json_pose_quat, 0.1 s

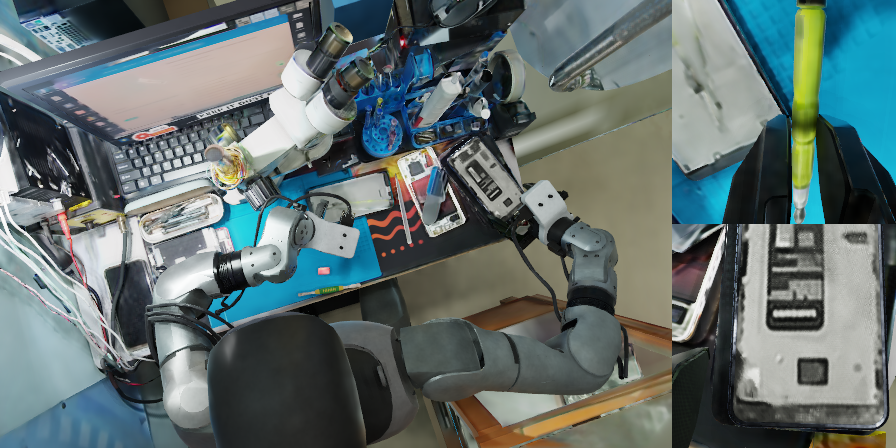R 131 -390 57, 58 26 -77, 40 -92 -1, 81. L 180 -43 45, -10 -25 -96, -85 53 -5, 10. Camera 161 -55 851, 3 -3 -100, -28 -96 2
{"right": {"position": [0.131, -0.390, 0.057], "rotation": [0.074, -0.922, -0.188, -0.329], "gripper": 0.081}, "left": {"position": [0.180, -0.043, 0.045], "rotation": [0.105, 0.476, -0.869, 0.087], "gripper": 0.010}}

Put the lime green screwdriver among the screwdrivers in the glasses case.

{"right": {"position": [0.155, -0.359, 0.072], "rotation": [0.070, -0.912, -0.168, -0.367], "gripper": 0.074}, "left": {"position": [0.167, -0.003, 0.056], "rotation": [0.110, 0.440, -0.881, 0.137], "gripper": 0.000}}
